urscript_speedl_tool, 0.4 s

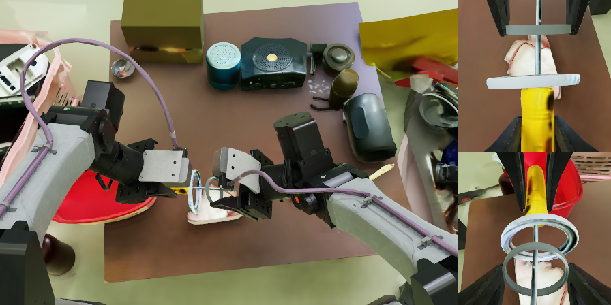R -13 727 249, -84 53 6, 8 2 100, 47. L -98 733 257, 59 80 -6, -8 -1 -100, 22. Camera 852, 0 92 40, 100 -1 0

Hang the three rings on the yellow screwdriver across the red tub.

speedl(in_tool([0.002, 0.000, -0.001, 0.00, 0.00, 0.00]), a=5) # right
rq_move(252) # right
speedl(in_tool([0.000, 0.000, 0.000, 0.00, 0.00, 0.00]), a=5) # left
rq_move(255) # left
